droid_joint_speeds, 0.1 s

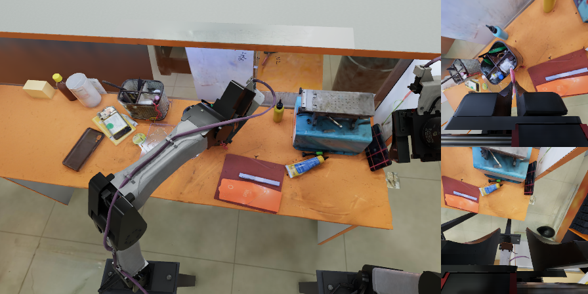R joints -6 84 110 -89 -4 -11, 265 -335 314, 45 1 -89, 9 -100 3, 62. L joints -39 111 103 -48 -20 10, 404 72 186, 62 -7 -78, -54 -76 -37, 6. Camera -2 4 854, 45 10 -89, 6 -99 -8

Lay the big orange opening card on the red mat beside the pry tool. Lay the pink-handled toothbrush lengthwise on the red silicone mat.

[-0.13, 0.04, -0.01, 0.08, -0.02, 0.02, 0.30, -0.15, 0.51, 0.79, -0.63, 0.37, 0.29, 1.00]
